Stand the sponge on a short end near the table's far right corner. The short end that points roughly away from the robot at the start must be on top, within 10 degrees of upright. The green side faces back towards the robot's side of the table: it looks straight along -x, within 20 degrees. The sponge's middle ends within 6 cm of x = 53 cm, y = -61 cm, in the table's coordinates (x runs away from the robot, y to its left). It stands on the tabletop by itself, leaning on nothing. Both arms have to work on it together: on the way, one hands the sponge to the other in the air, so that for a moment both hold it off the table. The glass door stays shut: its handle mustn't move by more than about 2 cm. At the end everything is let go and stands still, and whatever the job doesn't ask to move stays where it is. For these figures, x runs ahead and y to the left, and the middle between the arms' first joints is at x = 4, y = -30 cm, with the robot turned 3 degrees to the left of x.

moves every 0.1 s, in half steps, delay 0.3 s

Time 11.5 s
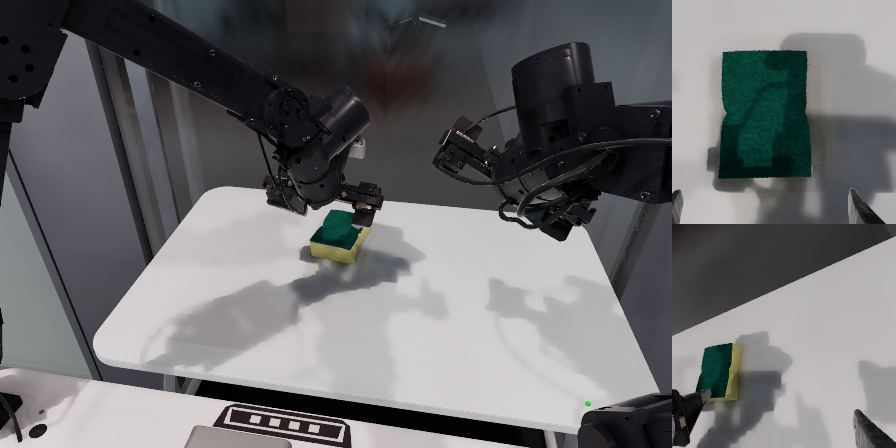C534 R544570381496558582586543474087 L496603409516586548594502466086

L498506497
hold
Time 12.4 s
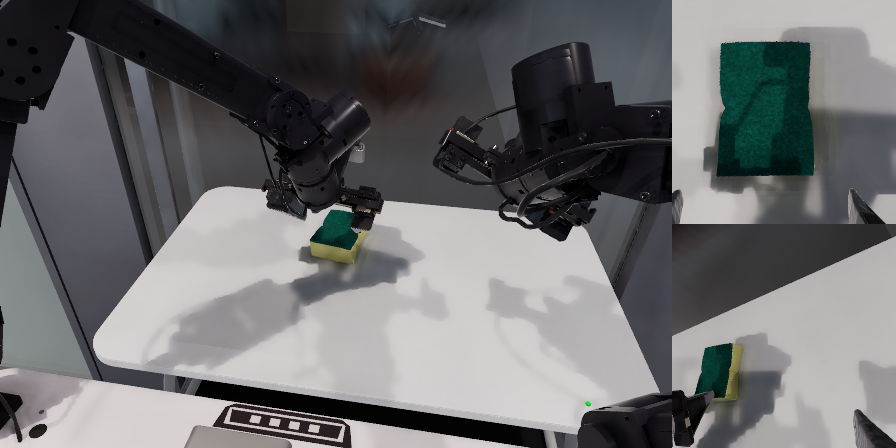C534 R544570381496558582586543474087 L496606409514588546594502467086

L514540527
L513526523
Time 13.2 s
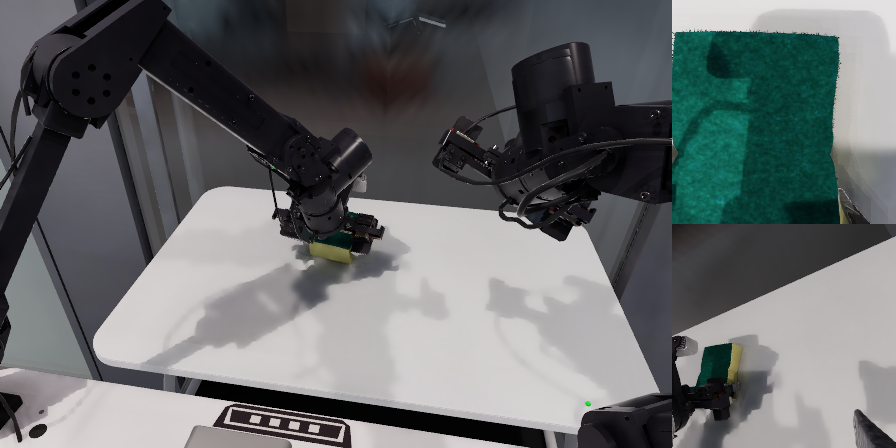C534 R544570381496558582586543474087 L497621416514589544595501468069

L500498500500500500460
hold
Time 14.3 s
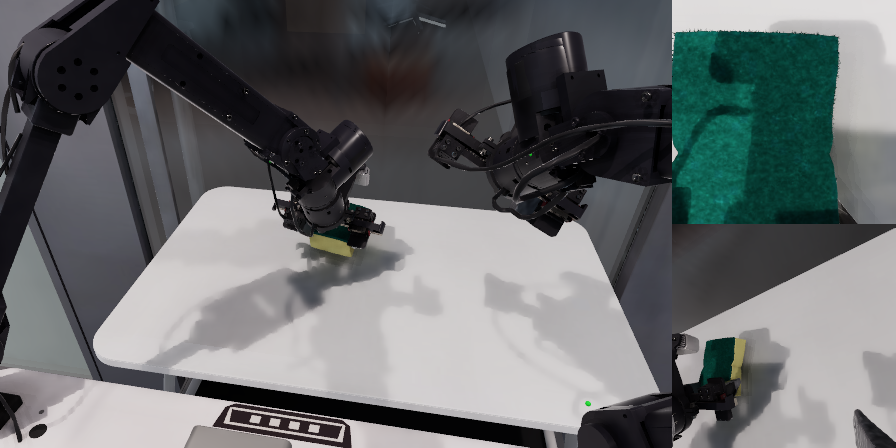C534 R541569383492561579583548472087 L497615415515586549592506462064

R438502528467498546500 L499438478561544514490
R440502526467498546500 L500442477561544514490
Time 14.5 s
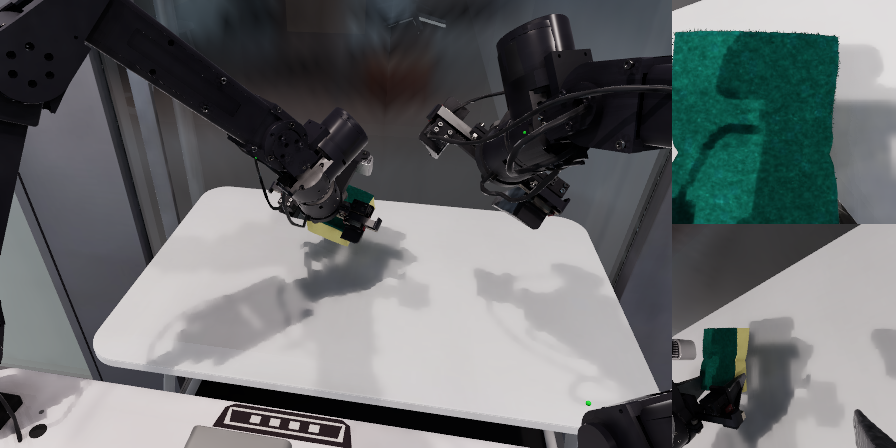C534 R537569385484566574578555468087 L497607413518579559587515453064

R443502521469498544500 L502442476561544511490
R445500520471496540500 L500442474560542509490
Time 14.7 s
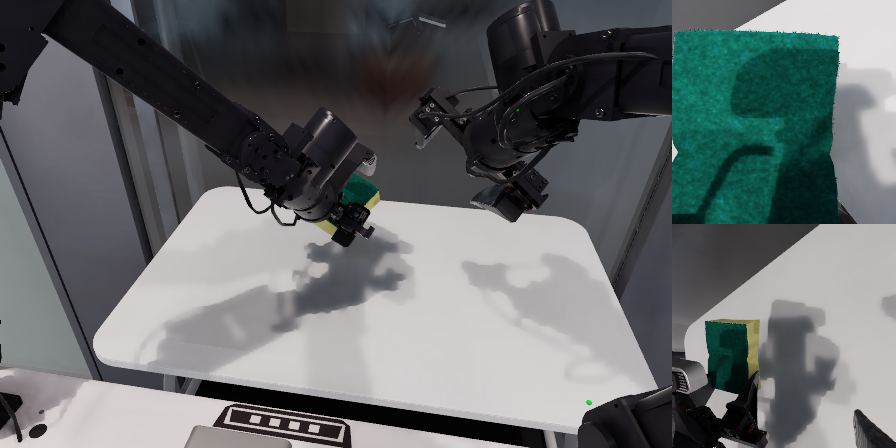C534 R533569387477569569571560464087 L496603411522572566581525446064

R453500518474496535500 L503446478553538507490
R460500513478498530500 L507450480548534506490
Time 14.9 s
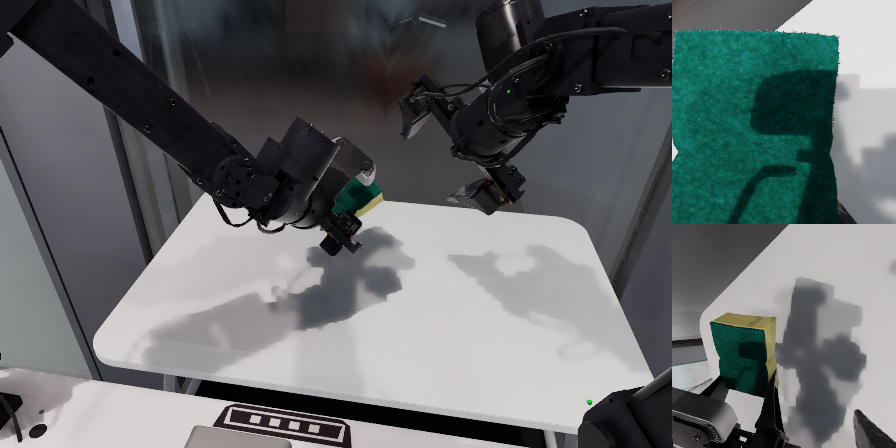C534 R526569391465572560560567456087 L496598408531558575568542440064

R469500509483498523500 L507458482536528505490
R473498508485498519500 L508466484530522502490
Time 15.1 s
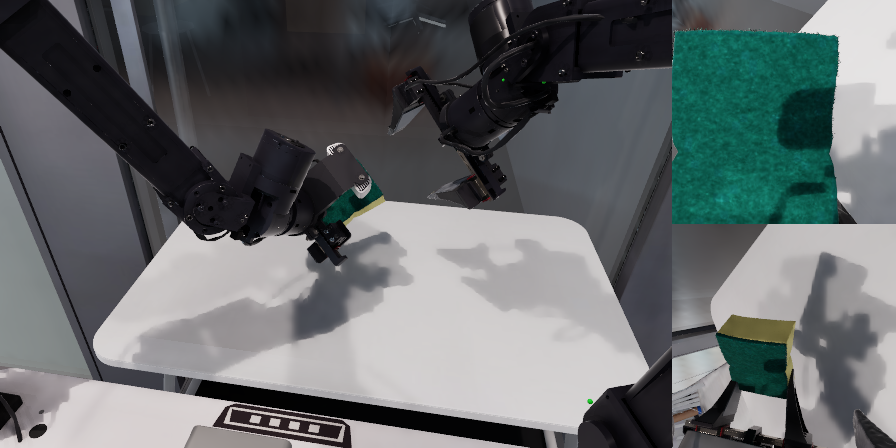C534 R522569394455572554552570451087 L495594405539547579558555439064

R484500502491498512500 L507476492517514499490
R493502498495500506500 L508484497509508495490
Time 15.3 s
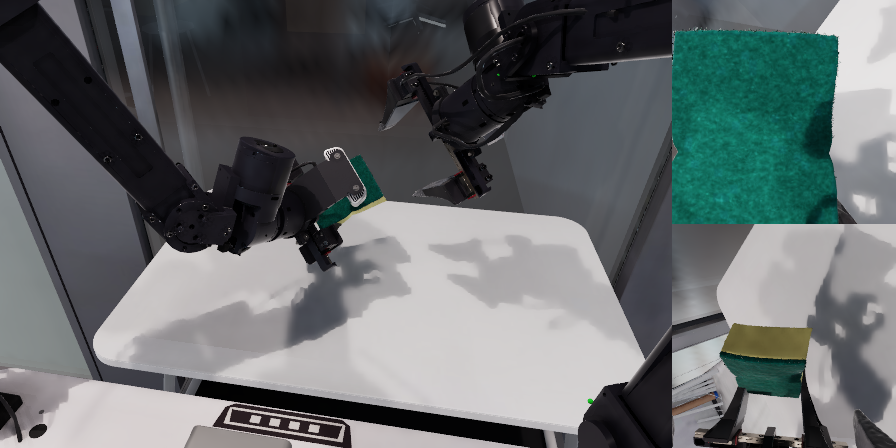C534 R518570395449571549547571447087 L495591404545538581550564442064

R498502497 L506490498504504495490
L504492499
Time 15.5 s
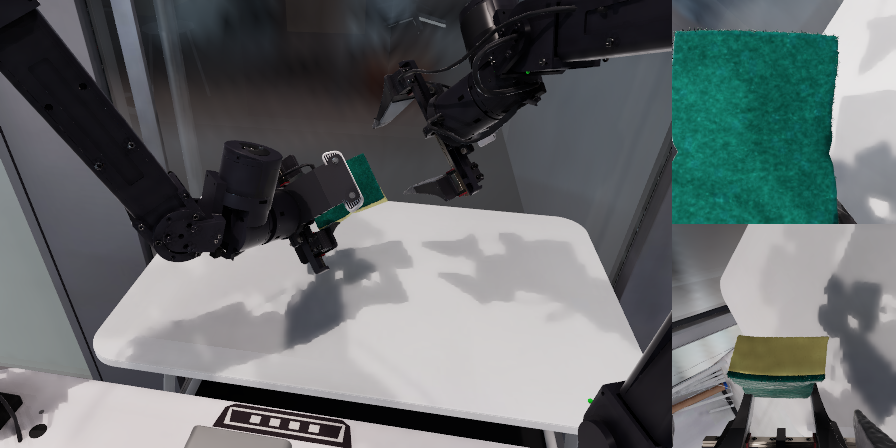C534 R516569396445570546543571444087 L495588402549533581545569444064

R498502497 L504494499
R498502497 L504494499
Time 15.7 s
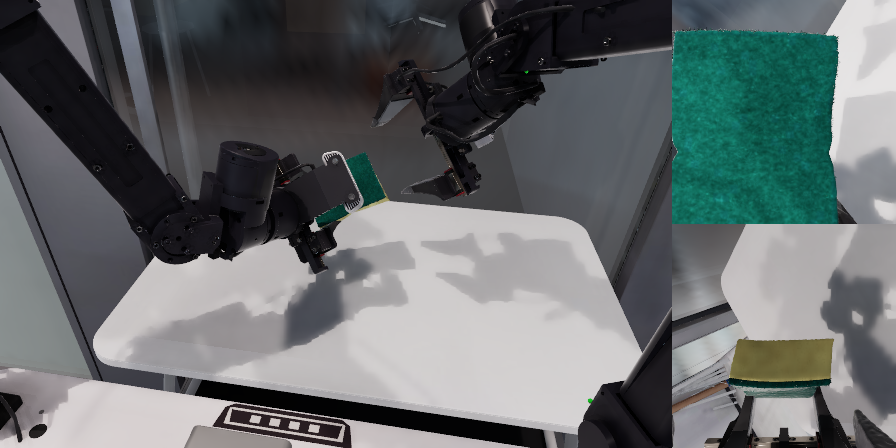C534 R516569396445569546542571443087 L495588402551531580544570445064

L503496500
hold
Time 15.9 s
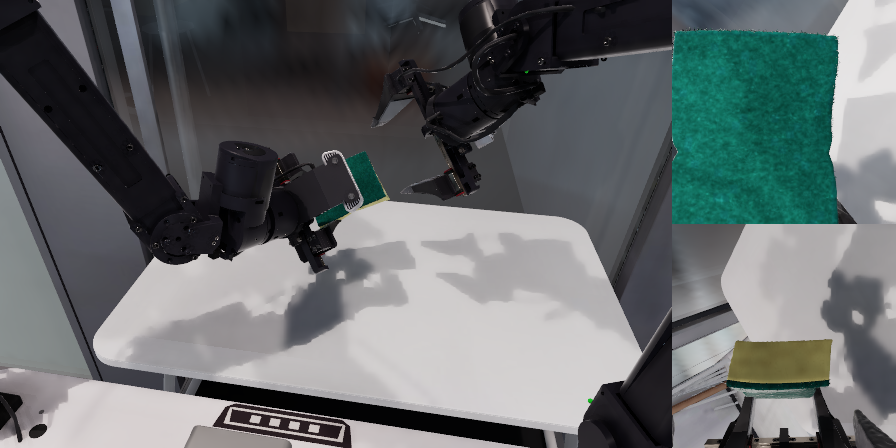C534 R516569396445569546542571443087 L495587402551531580545570445064

hold
hold
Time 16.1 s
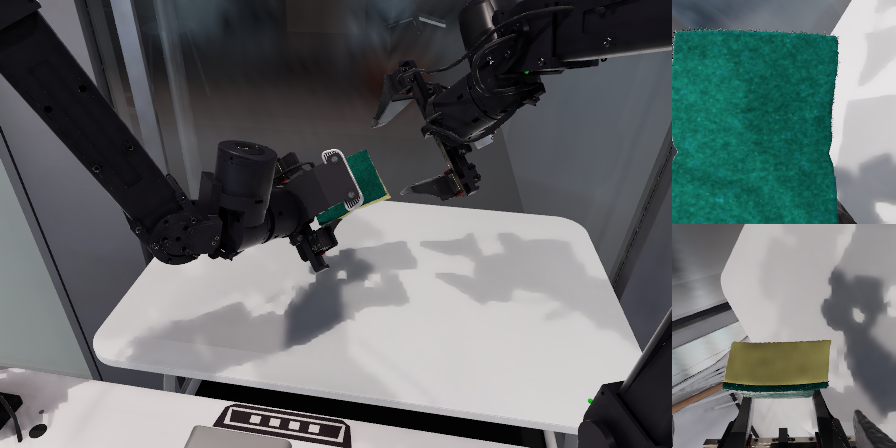C534 R516569396444569546542571443087 L496587402552530580545570445064

hold
R487514503
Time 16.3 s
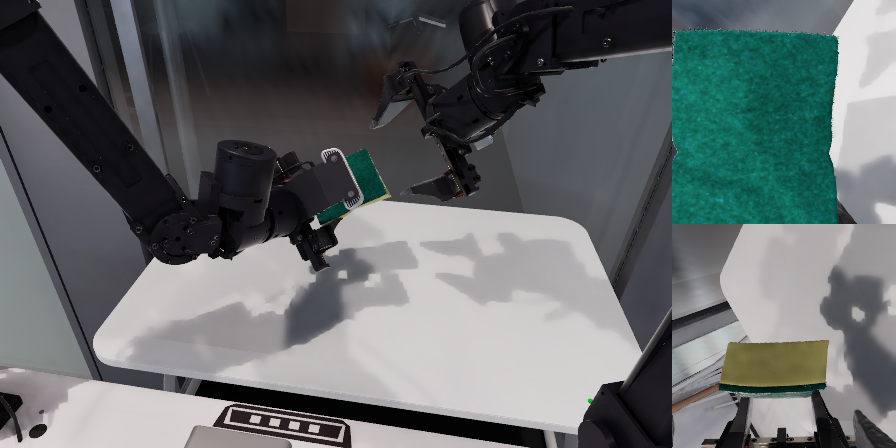C534 R516570396444569545542571443087 L496587402552529580545570445064

R475528504502498499500
R467540516
R467544526
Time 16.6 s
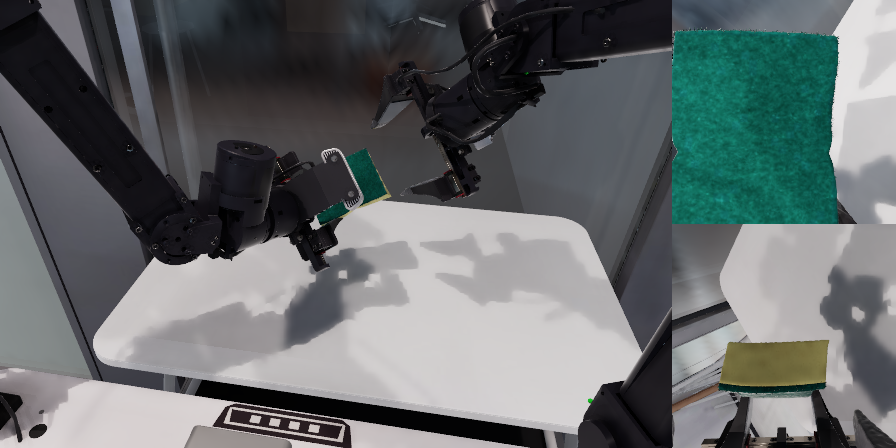C534 R516570396444569545541571443087 L496587402552529580545570445063

R472538529
R477530526
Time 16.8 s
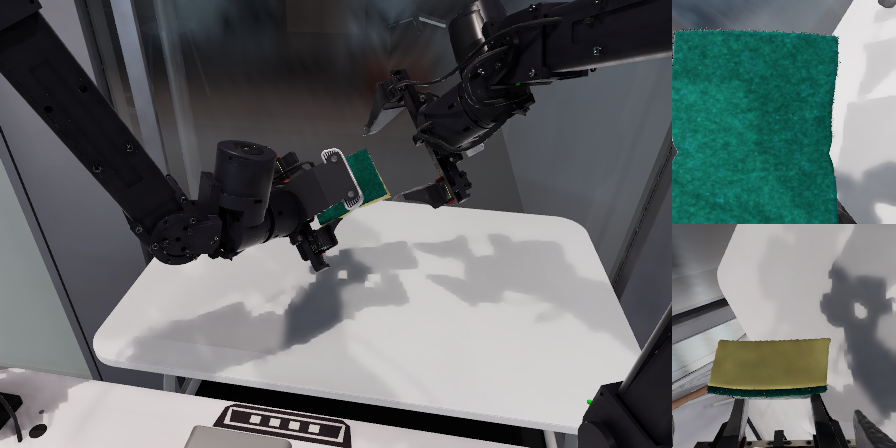C534 R513572396443569545542571443087 L496587402552529580545570445063

R485522519
R487516515
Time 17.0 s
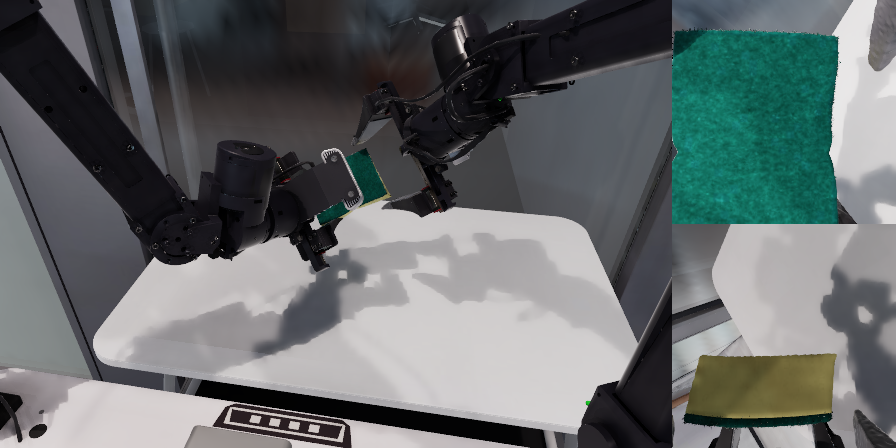C534 R510576398443569544543571443087 L496587402552529580545570445063

R493508510502502499460
R499504506502502499460
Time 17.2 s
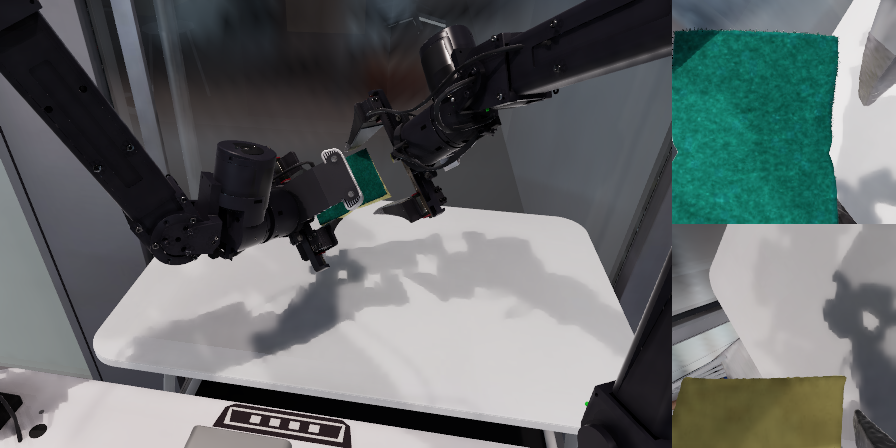C534 R507580400443569544542571443087 L496587402552529580545570445063

R501500504502502499460
R502500503502502499460
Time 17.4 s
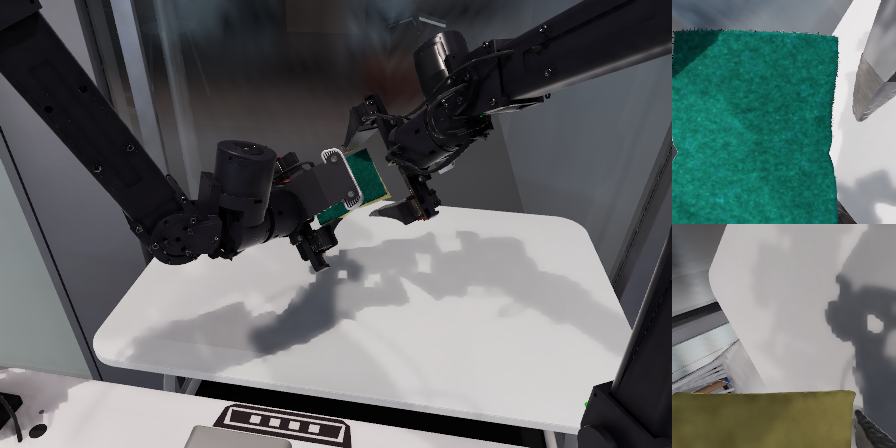C534 R506581401443569545542571444087 L496587402552529580545570445063

R502500503502502499460
R502500503502502499460
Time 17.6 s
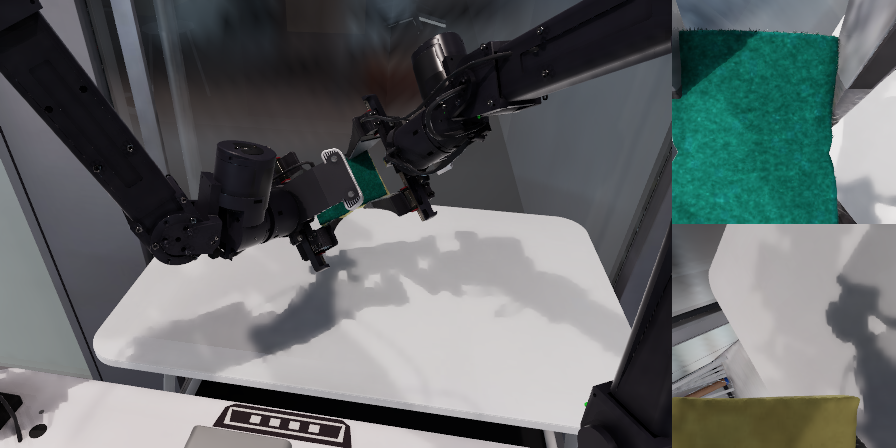C534 R506581401443569545542571444061 L496587402552529580545570445063

hold
hold
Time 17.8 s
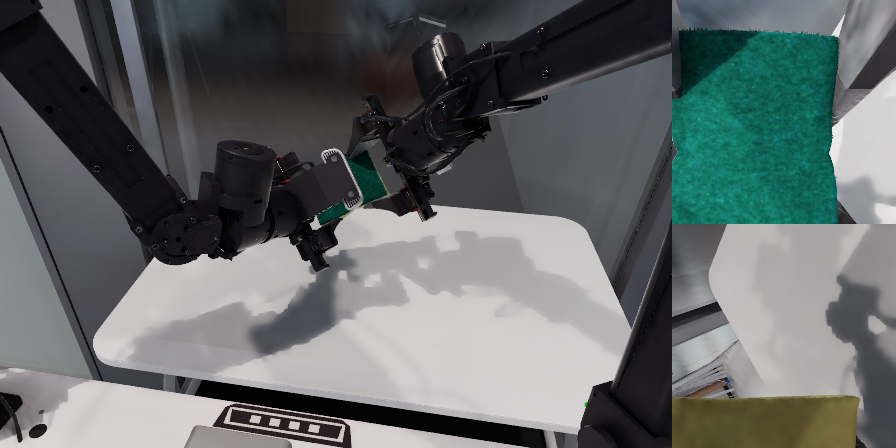C534 R506581401443569545542571444061 L496587402552529580545570445063

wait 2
L499500498500500500525
L499500498500500500525
L500500500500500500521
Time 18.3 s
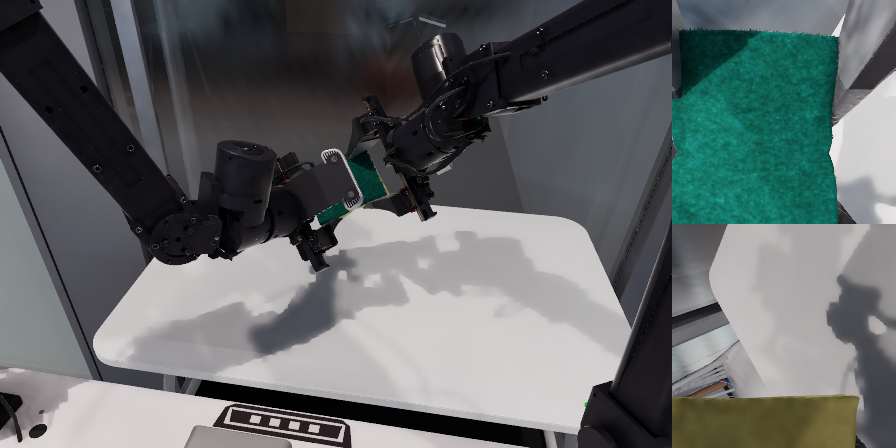C534 R506582401443569545542571444061 L496587402552529580545570445063

R498500497
R498500497
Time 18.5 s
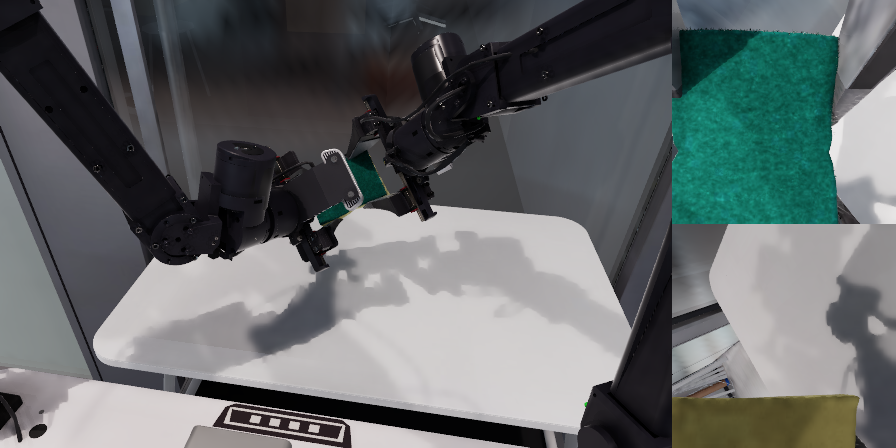C534 R506582402444569546542571444061 L496587402552529580545570445074

R498500497
R496498498
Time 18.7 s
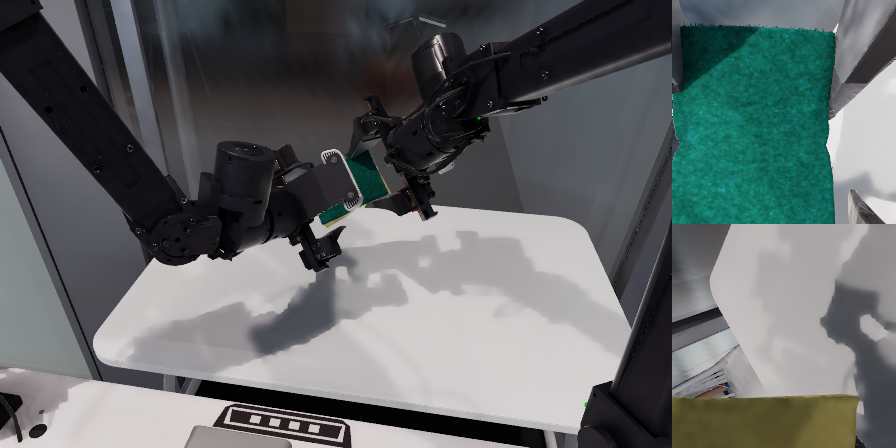C534 R507582402445569546542571444061 L496587402552530580545570445086

R525488503500498497490 L489492483
R553478510501498492490 L479486466
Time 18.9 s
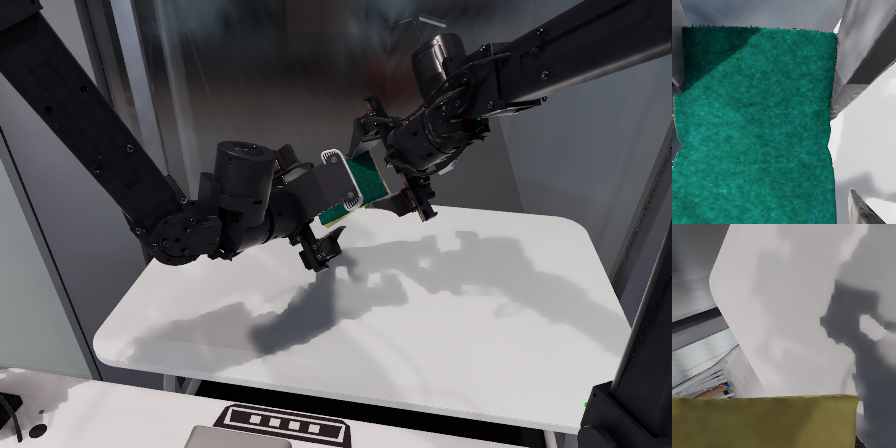C534 R507582402445569546542571444061 L496587402552530580545570445087

R592476518507494477490 L469484453
R611482520510490464490 L462488451
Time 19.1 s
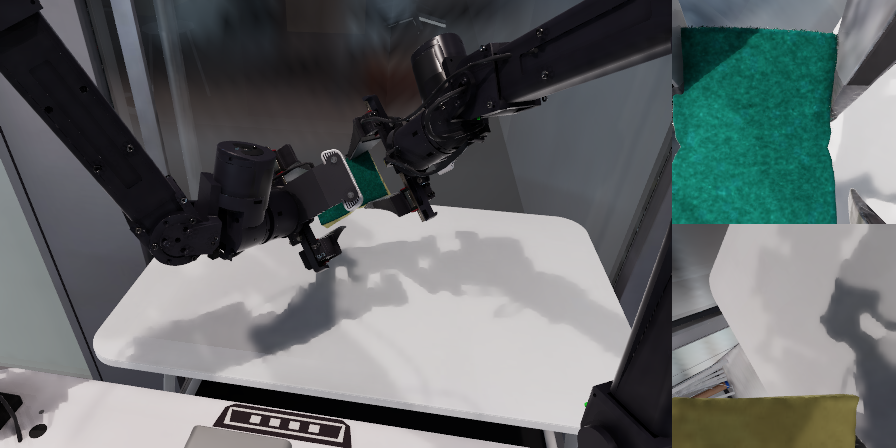C534 R506582402444569546542571444061 L496587402552530580545570445087

R627496521513486452490 L465492458
R636508522516484442490 L473494468
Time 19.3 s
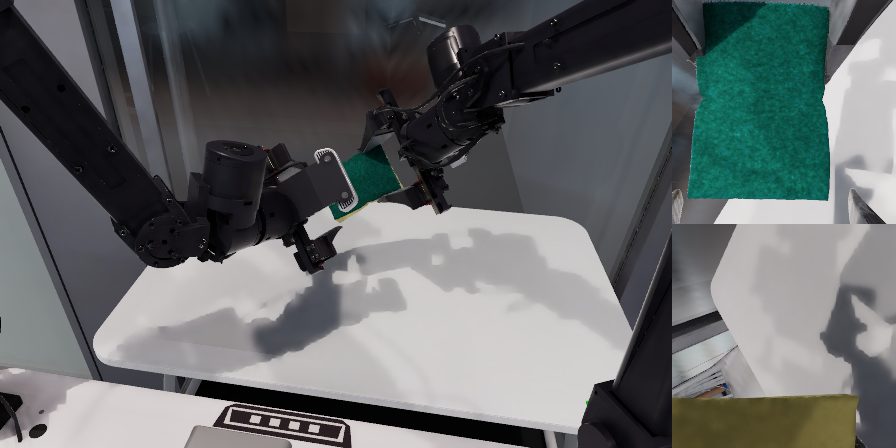C534 R511580403445570546543571444061 L494585399553529580545570445087

R640518524516482435490 L485500484
R639524527516482432490 L492504493
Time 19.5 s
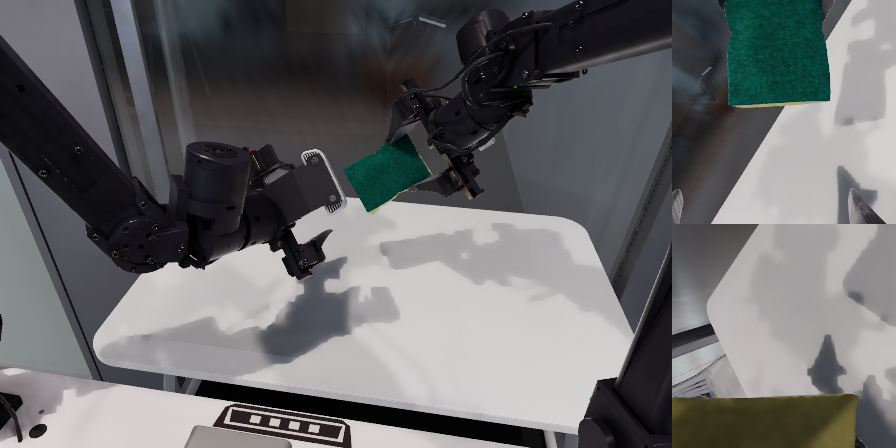C534 R521577405451573548550568447061 L491583394553528580546570445087

R639528527517482431490 L496508498
R639528529519482430490 L497506500
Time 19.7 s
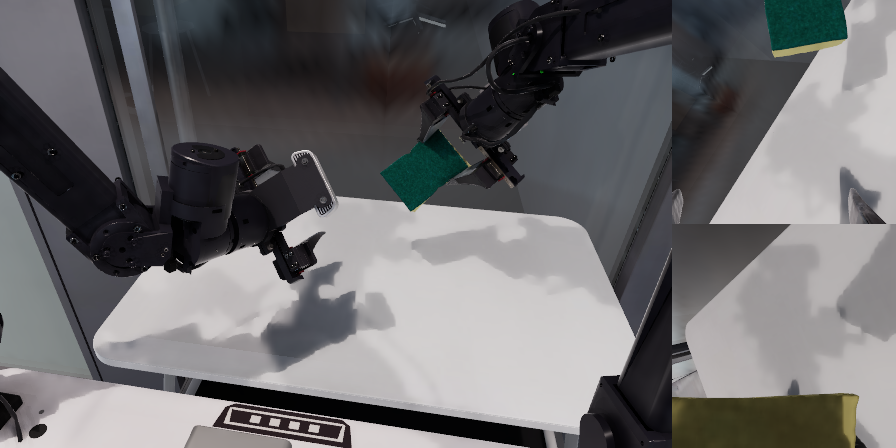C534 R537577409465578551566560454061 L488581391553528580546570445087

R632538530519484433490 L497504500
R624544530517484437490 L497504500
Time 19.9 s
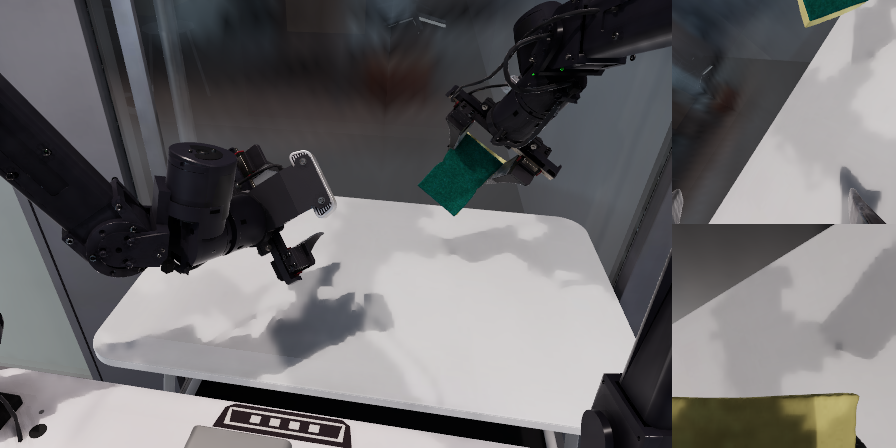C534 R550579411478581554579547461061 L488581390553528580546570445087

R602554527515486448490 L497504500
R585556525514488456490
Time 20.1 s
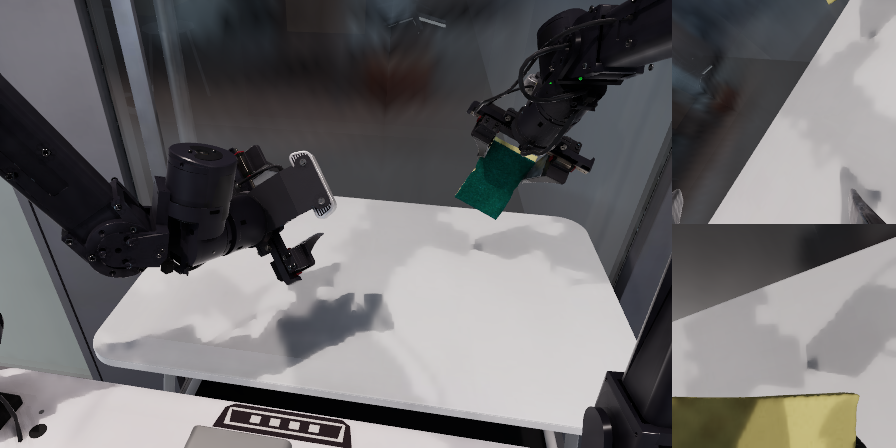C534 R562581413492581558589532467061 L488582390553528580546570445087

R560560519510492467490
R542558515507494477490
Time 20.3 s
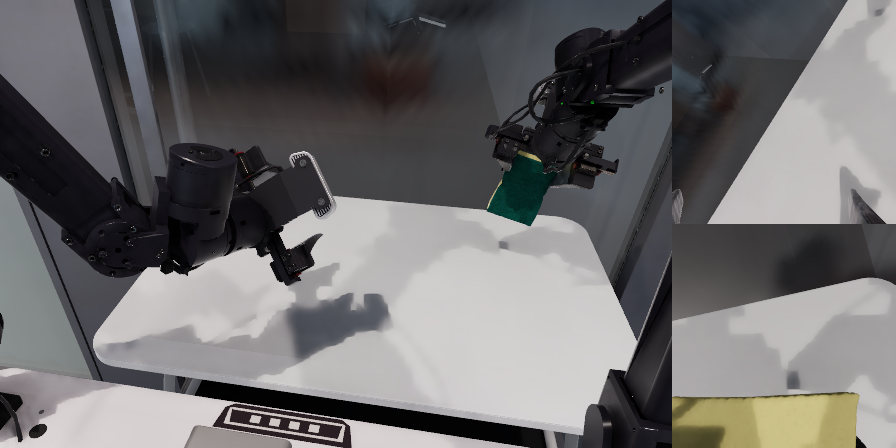C534 R571585415501579561594521471061 L488582390553529580545570445087

R521552511505496486490
R513546507502498493490
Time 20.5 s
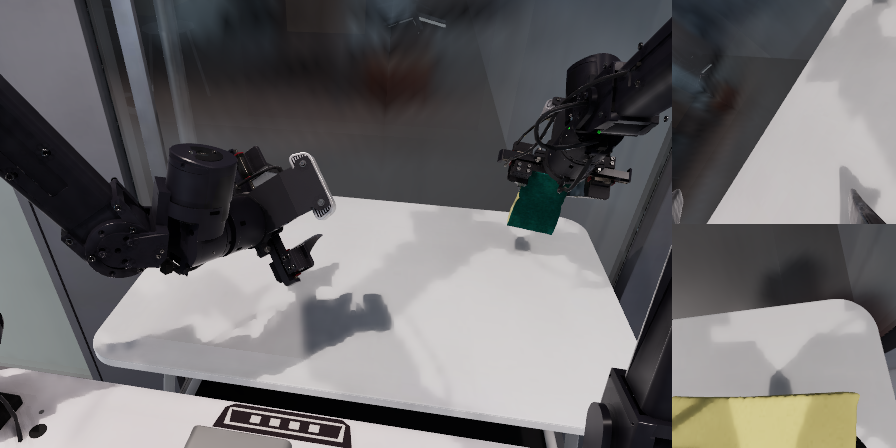C534 R580592417510575565597507476061 L488582390552529580545570445087

R508534504
R504524502
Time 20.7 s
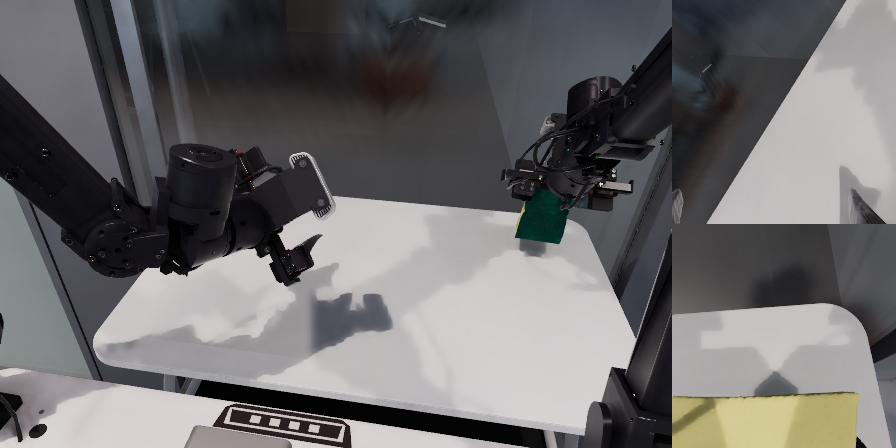C534 R582597418513574566597503478061 L488582390552529580545570445087

R504512502
R504506502
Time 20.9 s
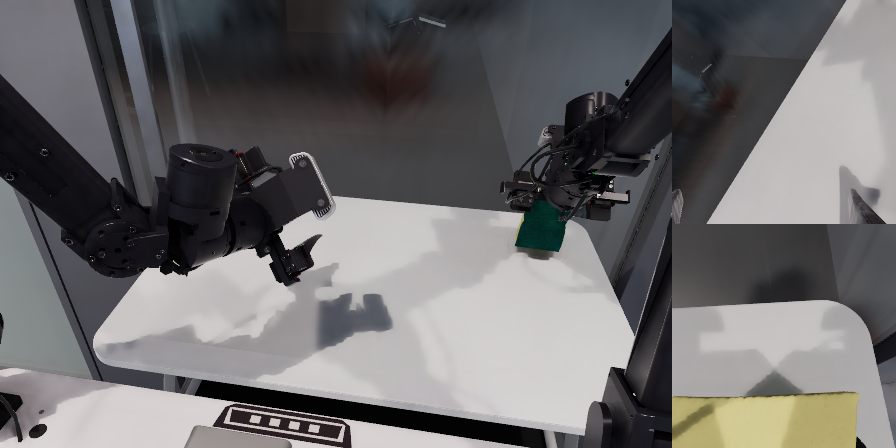C534 R583602418514573567598501479061 L488582390552529580545570445087

R503504500
R503506500
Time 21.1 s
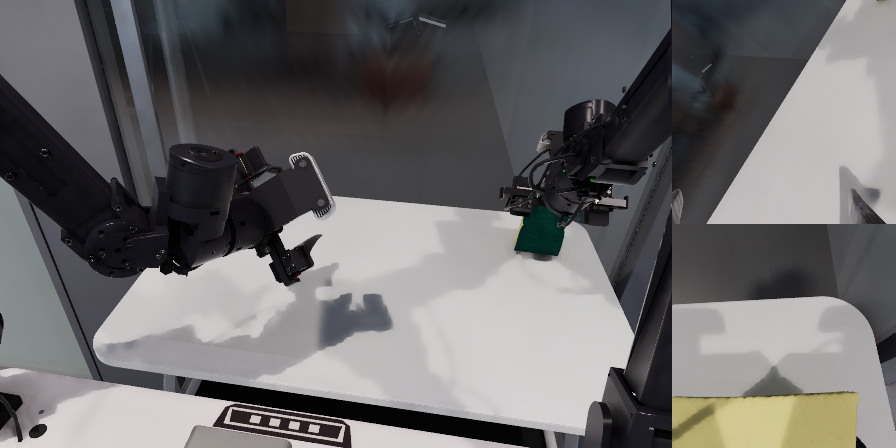C534 R583603418514573567598501479061 L488582390552529580545570445087

R503506500
R503504500
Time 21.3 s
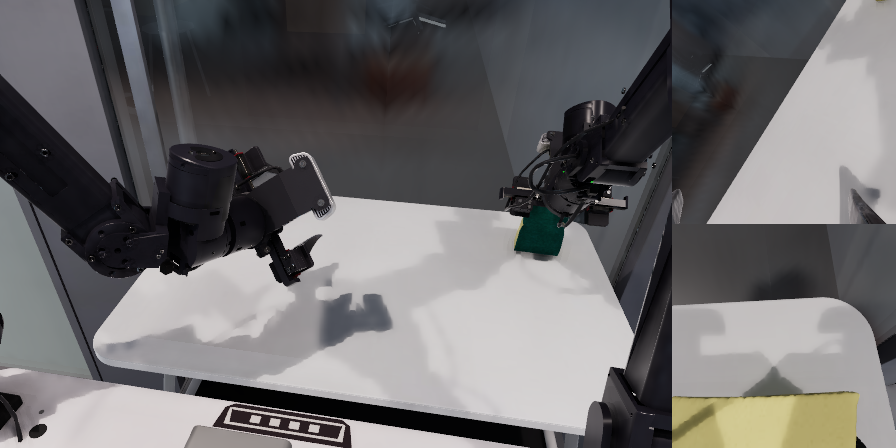C534 R583604419514573567598501479061 L488582390552529580545570445087

hold
hold
hold
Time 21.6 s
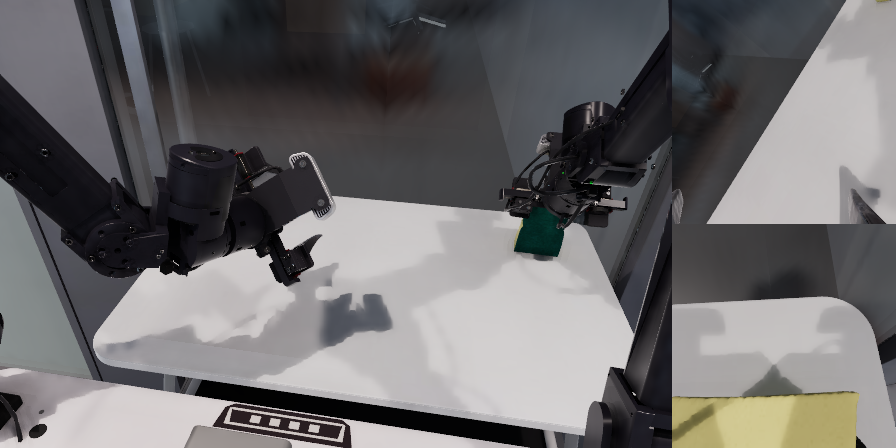C534 R583604419514573567598501479061 L488582390552529580545570445087

R502500499500502500528
R502500499500502500528
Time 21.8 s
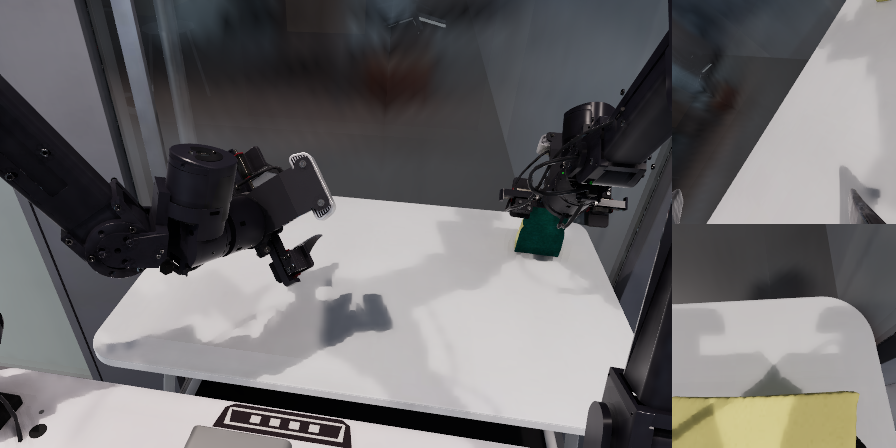C534 R584604419514573567598500479061 L488582390552529580545570445087

R500500500500500500523
R497500500500500500506
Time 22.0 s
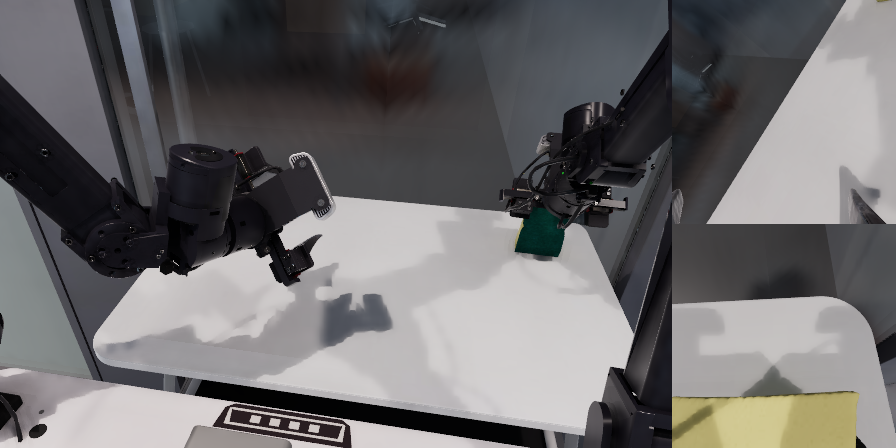C534 R584604419514573567598500479063 L488582390552529580545570445087

hold
hold
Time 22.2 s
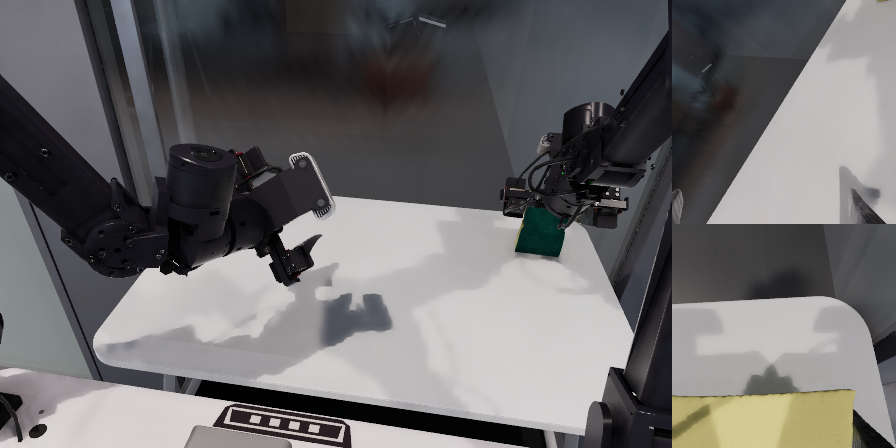C534 R584604418515573567598500478084 L488582390552529580545570445087

hold
R496488488
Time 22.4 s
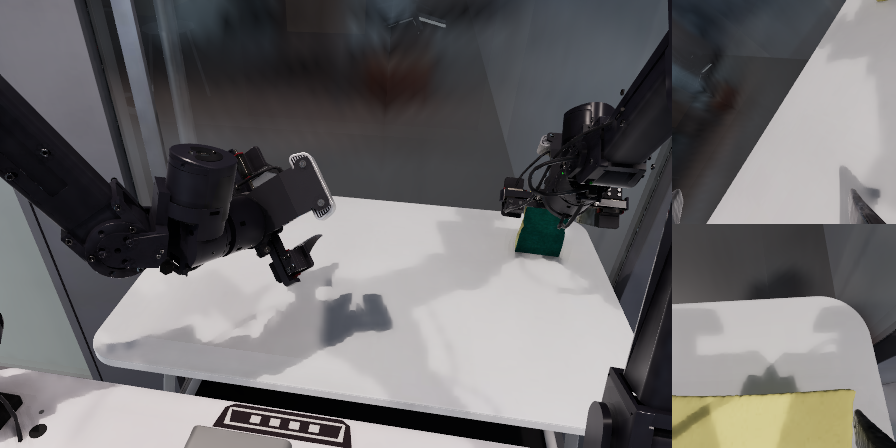C534 R584604418515573567598500478087 L488582390552529580545570445087

R494476476
R490458465
R489452456
R487456454
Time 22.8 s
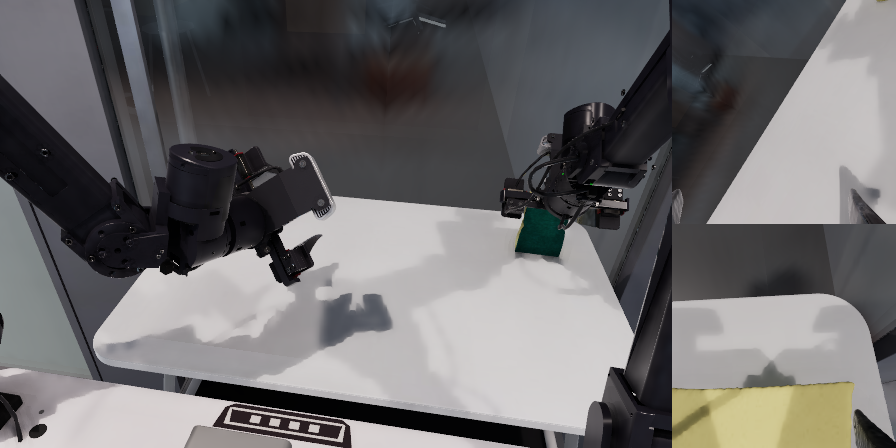C534 R584604418515573567598500478087 L488582390552529580545570445087

R490462457
R492472466
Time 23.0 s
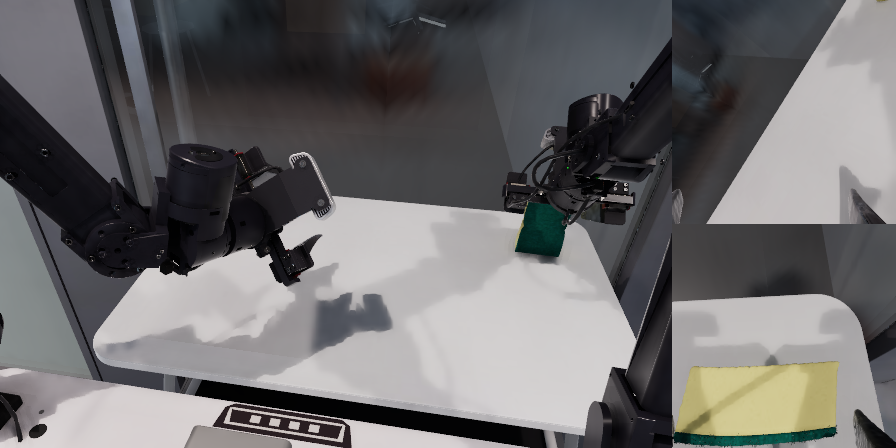C534 R583599414515572567598500478087 L488582390552529580545570445087

R492478470
R494492482
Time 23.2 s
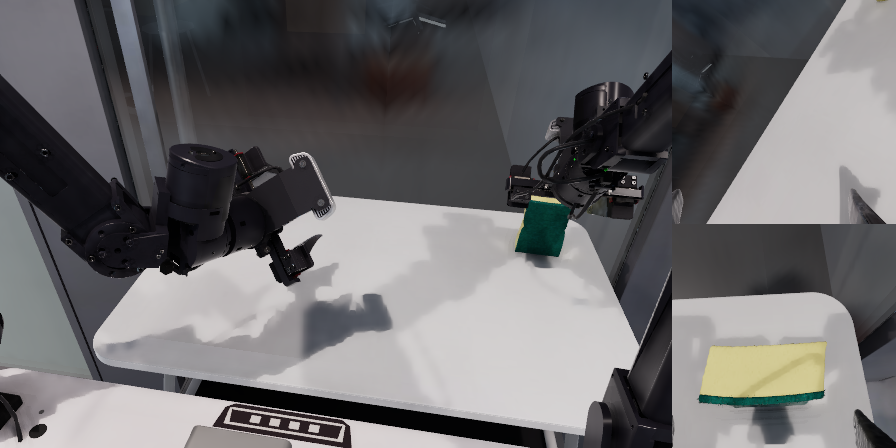C534 R582594410515572568598500478087 L488582390552529580545570445087

R497498490
R499502496
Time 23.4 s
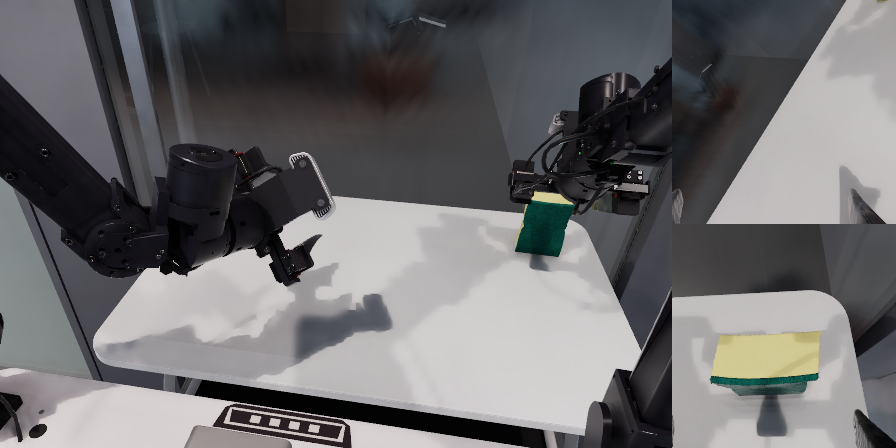C534 R581591408515572568598500478087 L488582390552529580545570445087

R499502496
hold
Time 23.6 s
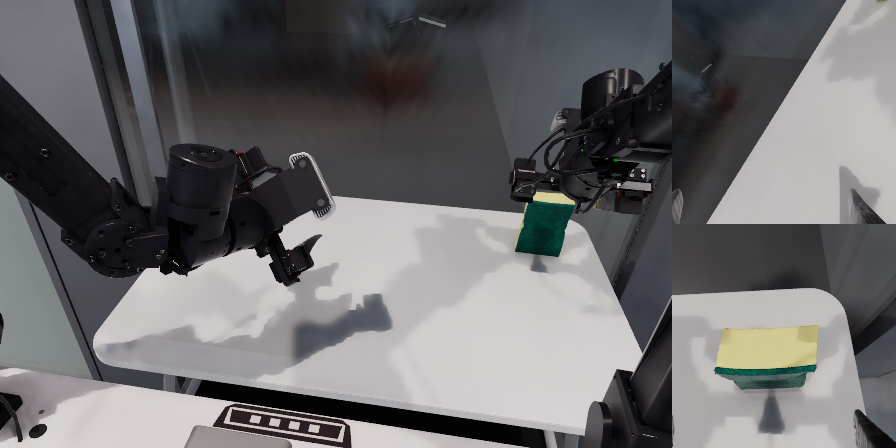C534 R581590407515572568598500478087 L488582390552529580545570445087

hold
hold
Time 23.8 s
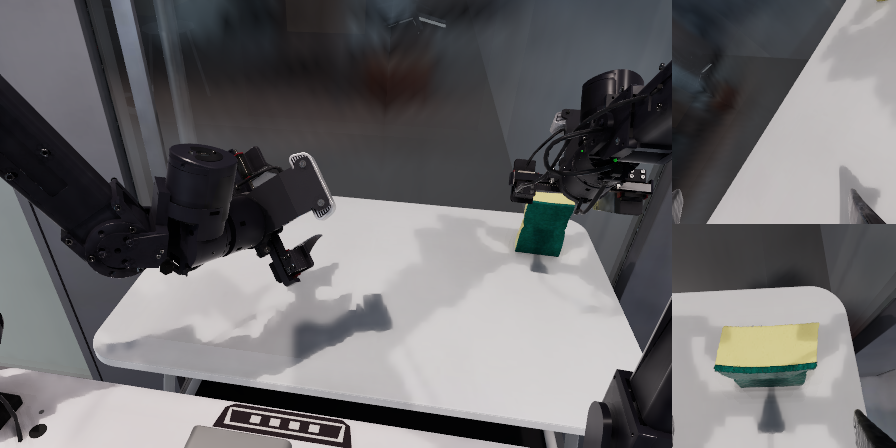C534 R581590406515572567598500478087 L488582390552529580545570445087

hold
hold
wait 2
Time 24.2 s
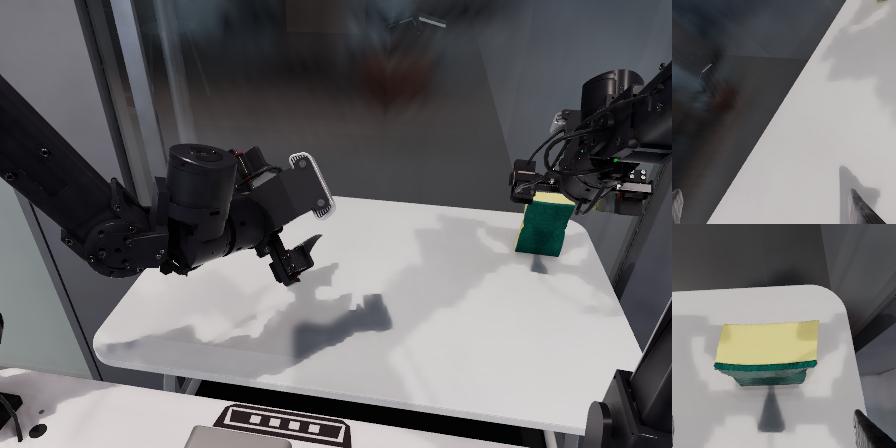C534 R581591406515573567598500478087 L488582390552529580545570445087

hold
hold
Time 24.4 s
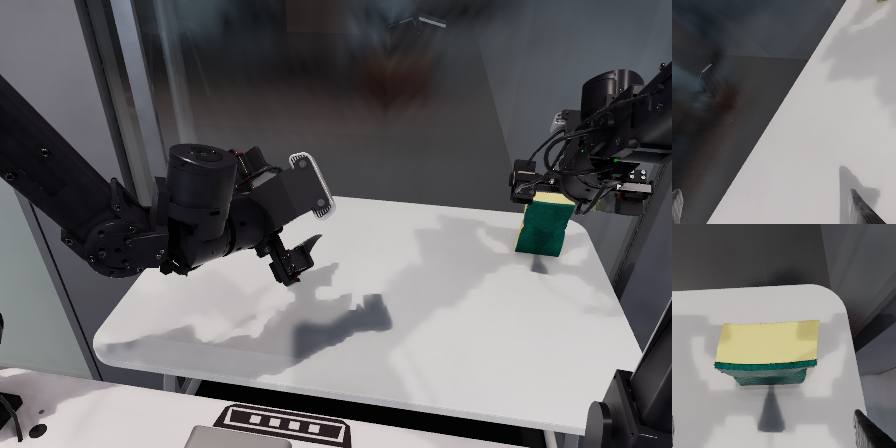C534 R581591406515573567598500478087 L488582390552529580545570445087

hold
hold
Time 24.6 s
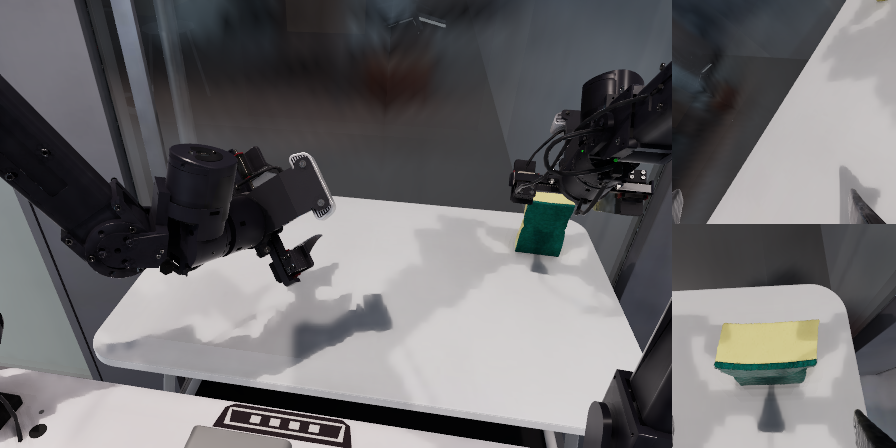C534 R581591406515573567598500478087 L488582390552529580545570445087

hold
hold
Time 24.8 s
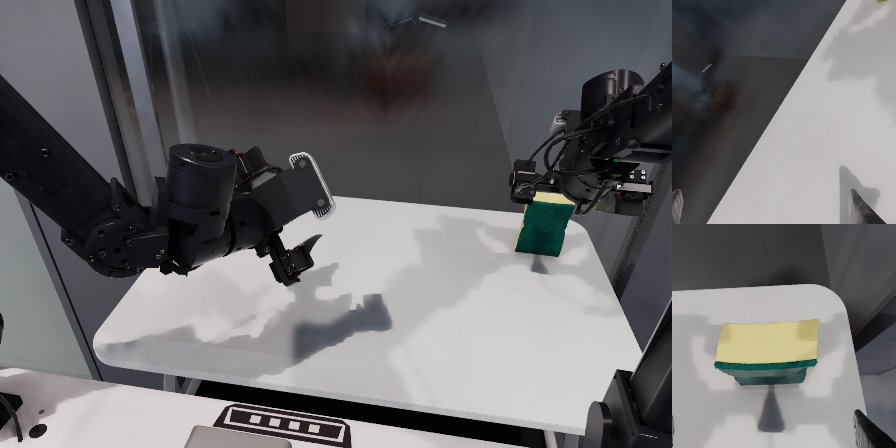C534 R581591406515573567598500478087 L488582390552529580545570445087

hold
hold
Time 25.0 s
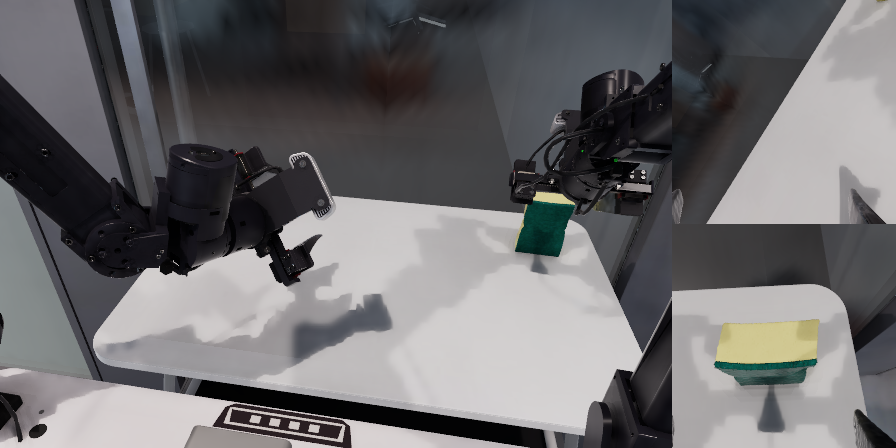C534 R581591406515573567598500478087 L488582390552529580545570445087

done
